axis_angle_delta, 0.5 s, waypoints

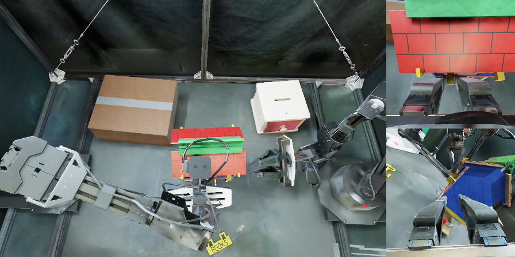R 33 -154 122, -30 95 4, 71 20 68, 19. L -13 10 142, 64 6 -76, 7 -100 -2, 12. Camera -154 8 792, 42 3 -91, 3 -100 -1

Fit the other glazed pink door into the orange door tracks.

right position: 0.0 0.0 0.0; gripper: 1.8
left position: 0.0 0.1 -0.2; rotation: 0.97 -0.24 -0.01 0.3; gripper: 2.5
